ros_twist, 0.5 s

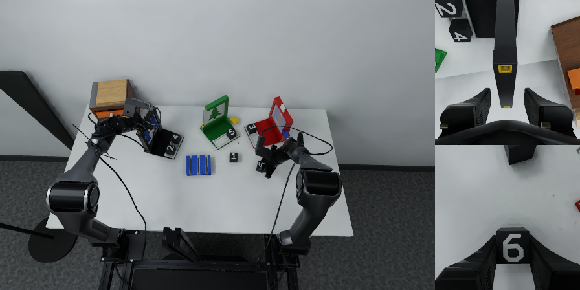R 324 -238 30, 8 33 -94, 97 -25 -1, 33. L 439 249 185, 64 -18 -74, 28 96 1, 43. Camera -98 -50 1001, 47 1 -88, 3 -100 1

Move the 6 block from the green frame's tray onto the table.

right_twist: {linear: {x: 0.001, y: -0.001, z: -0.002}, angular: {x: 0.01, y: -0.01, z: 0.00}}
right_gripper: {position: 0.051}
left_twist: {linear: {x: 0.002, y: 0.000, z: -0.003}, angular: {x: 0.00, y: 0.00, z: 0.00}}
left_gripper: {position: 0.044}
